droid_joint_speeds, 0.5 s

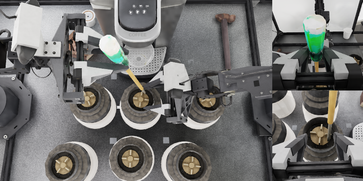R joints 0 -8 43 -4 0 4, -3 -19 164, -1 82 -57, 100 1 -1, 50. L joints 1 -26 29 4 8 -3, 8 31 401, 3 -98 -17, -100 -3 -2, 23. Camera -163 -2 805, 27 2 -96, 0 -100 -2

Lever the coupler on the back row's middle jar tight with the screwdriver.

[0.00, 0.00, -0.01, -0.01, 0.01, 0.01, 0.30, 0.00, 0.00, 0.00, 0.01, 0.01, -0.01, 1.00]
